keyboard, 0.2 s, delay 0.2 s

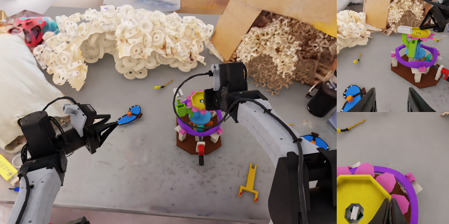R 152 571 521, -10 69 71, 99 1 13, 3. L -169 528 387, 73 18 67, 68 0 -74, 33. Camera 752, 0 78 62, 100 0 0

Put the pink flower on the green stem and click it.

R> w3 q3 x3
